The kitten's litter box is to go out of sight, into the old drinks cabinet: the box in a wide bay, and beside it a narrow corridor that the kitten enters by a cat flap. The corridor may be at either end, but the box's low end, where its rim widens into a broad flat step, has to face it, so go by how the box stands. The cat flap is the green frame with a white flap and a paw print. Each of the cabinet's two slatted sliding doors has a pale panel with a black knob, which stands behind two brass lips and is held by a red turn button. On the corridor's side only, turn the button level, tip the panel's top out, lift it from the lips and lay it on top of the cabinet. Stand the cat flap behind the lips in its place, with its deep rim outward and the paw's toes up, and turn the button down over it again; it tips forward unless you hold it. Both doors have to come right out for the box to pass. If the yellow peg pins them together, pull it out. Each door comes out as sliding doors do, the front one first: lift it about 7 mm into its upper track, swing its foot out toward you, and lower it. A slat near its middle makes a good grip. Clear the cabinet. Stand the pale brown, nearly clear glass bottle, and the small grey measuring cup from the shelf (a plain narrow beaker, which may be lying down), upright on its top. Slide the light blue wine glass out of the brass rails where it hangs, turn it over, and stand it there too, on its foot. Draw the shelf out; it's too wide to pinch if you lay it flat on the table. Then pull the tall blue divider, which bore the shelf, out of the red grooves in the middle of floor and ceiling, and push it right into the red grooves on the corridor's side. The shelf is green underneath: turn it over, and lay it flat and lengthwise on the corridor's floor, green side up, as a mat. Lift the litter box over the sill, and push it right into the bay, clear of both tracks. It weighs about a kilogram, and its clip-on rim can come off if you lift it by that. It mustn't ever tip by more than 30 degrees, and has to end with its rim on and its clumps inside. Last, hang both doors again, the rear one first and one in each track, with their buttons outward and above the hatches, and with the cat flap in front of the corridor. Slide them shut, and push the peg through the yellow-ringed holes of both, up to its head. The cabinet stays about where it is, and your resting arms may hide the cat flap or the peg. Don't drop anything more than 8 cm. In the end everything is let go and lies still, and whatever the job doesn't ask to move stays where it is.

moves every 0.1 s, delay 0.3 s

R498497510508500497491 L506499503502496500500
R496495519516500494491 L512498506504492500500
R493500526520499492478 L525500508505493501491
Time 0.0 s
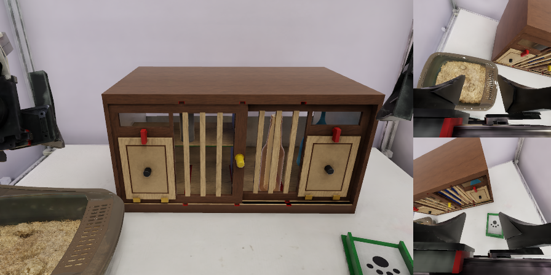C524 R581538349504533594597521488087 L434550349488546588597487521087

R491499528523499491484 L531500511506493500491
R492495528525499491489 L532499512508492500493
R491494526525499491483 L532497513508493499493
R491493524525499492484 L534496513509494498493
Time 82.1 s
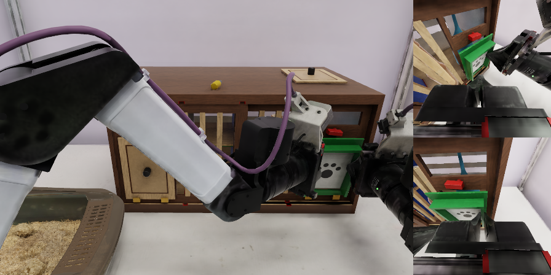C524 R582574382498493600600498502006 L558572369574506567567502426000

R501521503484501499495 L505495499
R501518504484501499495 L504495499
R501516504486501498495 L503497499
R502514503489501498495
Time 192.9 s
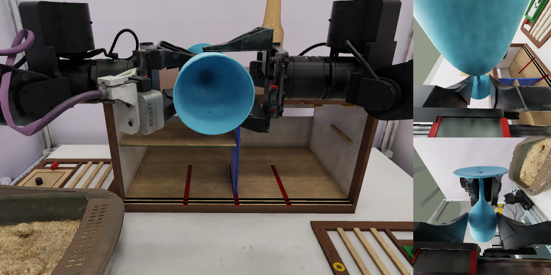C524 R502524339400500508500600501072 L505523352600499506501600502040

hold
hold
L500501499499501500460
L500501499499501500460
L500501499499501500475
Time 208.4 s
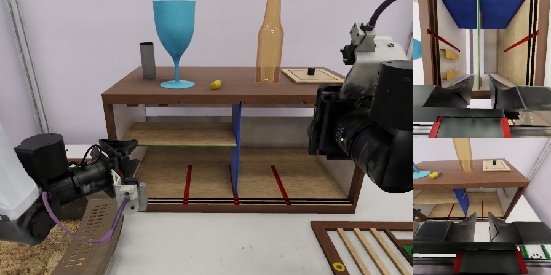C524 R553544360499498600600497501031 L467570383573500568500600500039

L500496501
L500498500
hold
hold
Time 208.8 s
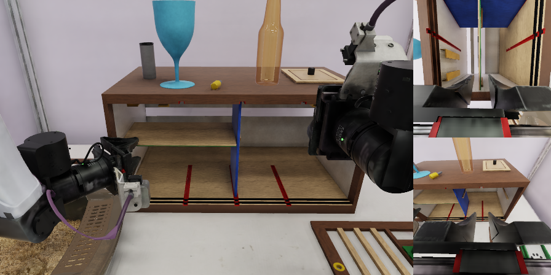C524 R553544360499498600600497501031 L467569384572499569499600502039

hold
hold
hold
L502500507
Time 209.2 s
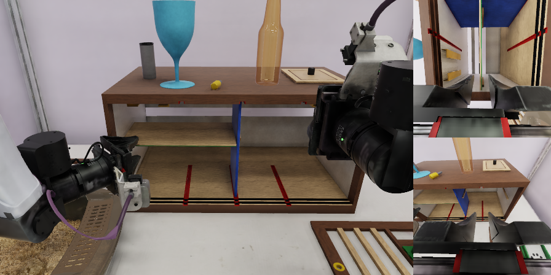C524 R553544360499498600600497501031 L467569384572499569499600503039

L503500515
L503500514
L502503508
L500506501497500501500
L500507499496500501500
L500507499496500501500
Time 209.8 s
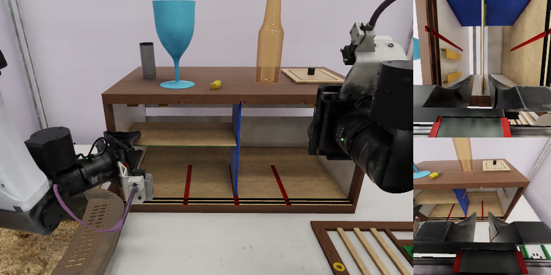C524 R553544360499498600600497501031 L468567388572497569500600505039

L500507499496500501500
L505505506497500501500
L510504512497499500500
L514501517
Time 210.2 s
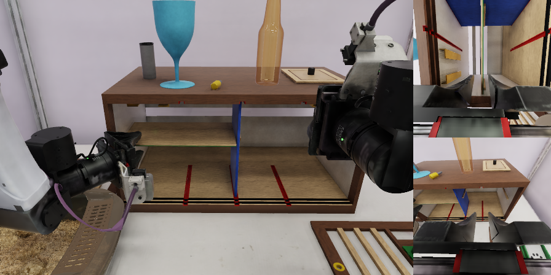C524 R553544360499498600600497501031 L468568388572498569500600504039

L514502517
L510506515
L507506512
L506505510499499500500
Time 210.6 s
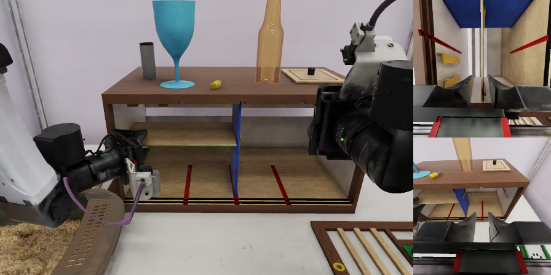C524 R553544360499498600600497501031 L472567391573498569499600503039

L505504509
L506504508
L506501508
L506500507
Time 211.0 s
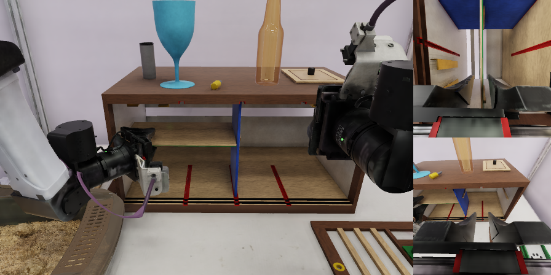C524 R553544360499498600600497501031 L475568394572499569499600502039

L504502505
L501504504
L500505503
L500504503
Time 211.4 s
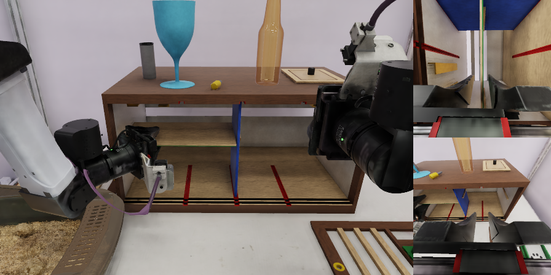C524 R553544360499498600600497501031 L477568396573499569499600503039

L500502503
L500502502
L500502502
L500502501
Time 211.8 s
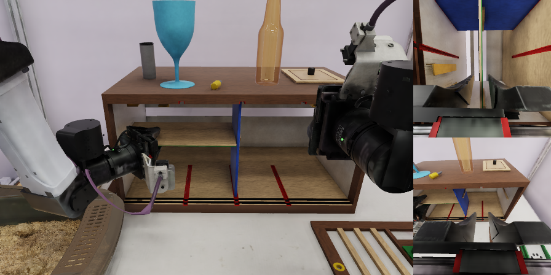C524 R553544360499498600600497501031 L477568396573499569499600502039

hold
hold
hold
hold
